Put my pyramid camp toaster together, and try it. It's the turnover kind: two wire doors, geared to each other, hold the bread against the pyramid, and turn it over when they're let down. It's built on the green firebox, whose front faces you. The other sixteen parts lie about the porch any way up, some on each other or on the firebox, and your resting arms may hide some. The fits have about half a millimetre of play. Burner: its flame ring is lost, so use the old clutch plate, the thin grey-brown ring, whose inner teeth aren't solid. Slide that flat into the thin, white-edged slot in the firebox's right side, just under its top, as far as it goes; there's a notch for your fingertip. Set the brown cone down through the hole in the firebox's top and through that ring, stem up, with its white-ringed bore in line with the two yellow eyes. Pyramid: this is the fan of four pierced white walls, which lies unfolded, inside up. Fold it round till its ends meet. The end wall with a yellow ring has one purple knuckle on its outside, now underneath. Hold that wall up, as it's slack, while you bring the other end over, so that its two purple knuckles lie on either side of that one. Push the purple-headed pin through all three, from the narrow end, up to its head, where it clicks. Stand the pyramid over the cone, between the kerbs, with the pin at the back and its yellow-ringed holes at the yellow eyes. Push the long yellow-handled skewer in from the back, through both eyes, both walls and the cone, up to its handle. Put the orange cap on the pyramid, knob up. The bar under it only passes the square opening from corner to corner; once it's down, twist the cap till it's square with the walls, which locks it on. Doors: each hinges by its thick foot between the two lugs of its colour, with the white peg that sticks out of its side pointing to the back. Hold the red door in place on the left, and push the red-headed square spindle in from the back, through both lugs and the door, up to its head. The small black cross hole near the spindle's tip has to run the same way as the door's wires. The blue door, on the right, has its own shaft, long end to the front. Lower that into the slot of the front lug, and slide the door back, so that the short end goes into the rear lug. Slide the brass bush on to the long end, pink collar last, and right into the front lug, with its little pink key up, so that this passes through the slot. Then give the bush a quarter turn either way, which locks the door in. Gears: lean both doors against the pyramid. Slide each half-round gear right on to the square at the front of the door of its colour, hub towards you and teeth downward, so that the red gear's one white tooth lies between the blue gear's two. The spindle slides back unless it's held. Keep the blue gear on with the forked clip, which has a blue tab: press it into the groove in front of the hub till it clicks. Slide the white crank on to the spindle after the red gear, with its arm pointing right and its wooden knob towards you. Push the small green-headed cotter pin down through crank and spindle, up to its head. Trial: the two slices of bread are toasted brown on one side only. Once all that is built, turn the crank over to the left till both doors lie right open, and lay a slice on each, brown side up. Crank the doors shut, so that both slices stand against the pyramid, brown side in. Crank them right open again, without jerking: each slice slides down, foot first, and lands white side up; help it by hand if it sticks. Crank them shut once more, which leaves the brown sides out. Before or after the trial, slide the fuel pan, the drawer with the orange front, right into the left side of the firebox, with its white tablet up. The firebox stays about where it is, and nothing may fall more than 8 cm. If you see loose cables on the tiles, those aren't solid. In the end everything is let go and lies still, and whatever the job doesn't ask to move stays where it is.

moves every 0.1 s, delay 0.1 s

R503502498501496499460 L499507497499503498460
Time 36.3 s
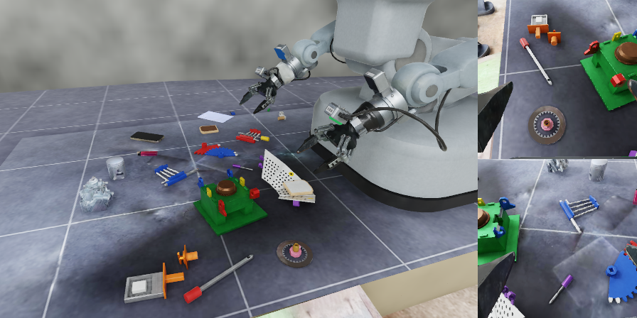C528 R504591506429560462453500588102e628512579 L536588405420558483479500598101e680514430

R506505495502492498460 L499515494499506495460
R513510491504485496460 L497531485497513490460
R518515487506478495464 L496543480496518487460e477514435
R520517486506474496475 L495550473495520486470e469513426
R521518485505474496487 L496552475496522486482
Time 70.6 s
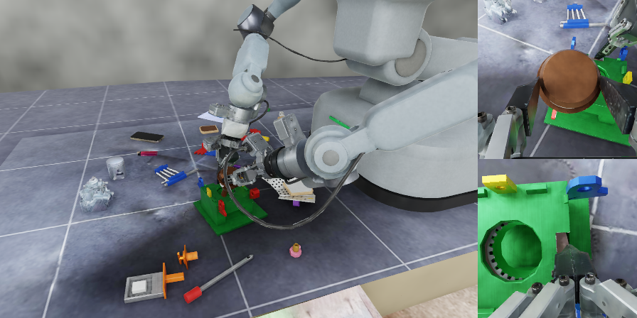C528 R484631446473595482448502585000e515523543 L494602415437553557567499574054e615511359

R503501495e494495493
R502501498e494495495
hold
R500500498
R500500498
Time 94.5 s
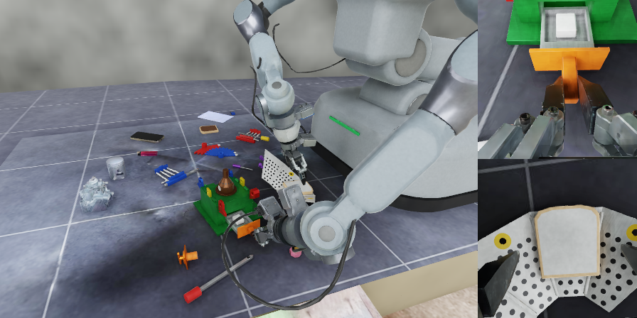C528 R550636467530595508525501403095e510519537 L509641406459564565584499554014e599525372

L495499506
L495499507
L494499507
L494499507
L494499507
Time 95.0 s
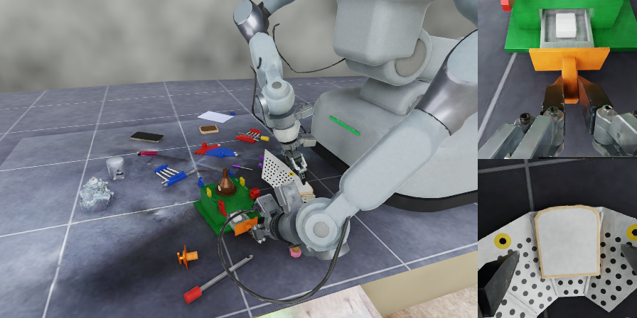C528 R550636467530595508525501403095e510519537 L508641409459564565584499554014e598526373

L494499508
L495499507
L495499506
L495499506
L494499507
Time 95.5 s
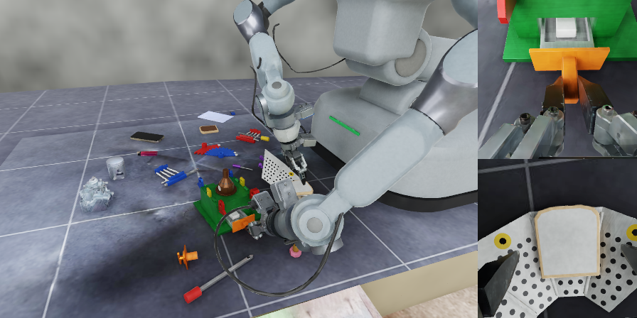C528 R550636467530595508525501403095e510519537 L506641412459564565584499554014e597526374

L494499508
L494499507
L494499507
L494499507
L495499506
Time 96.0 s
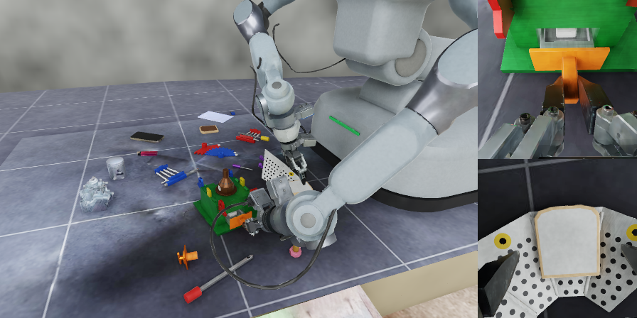C528 R550636467530595508525501403095e510519537 L504641415459564565584499554014e596527375

L495499506
L495499506
L494499508
L494499508
L494499507
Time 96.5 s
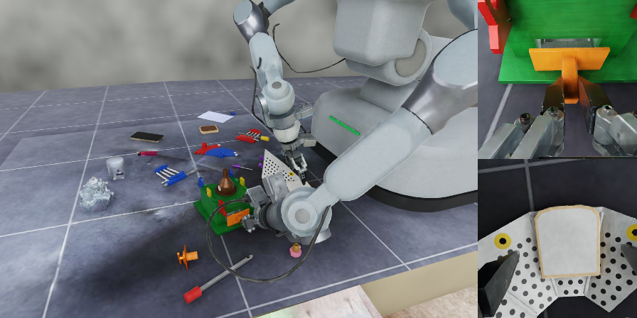C528 R550636467530595508525501403095e510519537 L502641418459564565584499554014e595528376

L495499507
L495499507e500504505
L494499507
L495498506
L497499503
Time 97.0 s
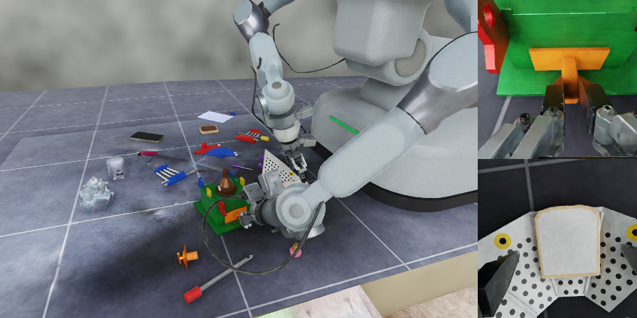C528 R550636467530595508525501403095e510519537 L500641421459564565584499554014e595529377

L497499503
L497498503
L497499503
L497499503
L497498503
L500500500
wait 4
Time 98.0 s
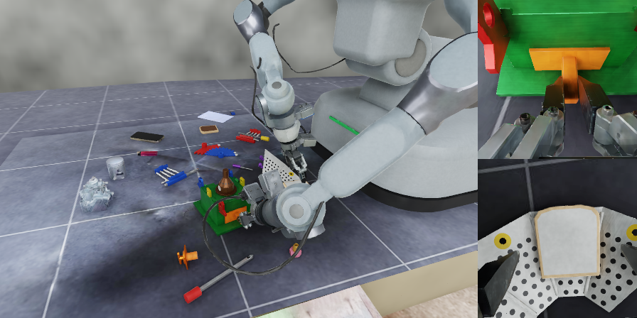C528 R550636467530595508525501403095e510519537 L500641421459564565584499554014e595529377

L499500500500500500514
L499500500500500500510
L500500500500500500508
hold
hold
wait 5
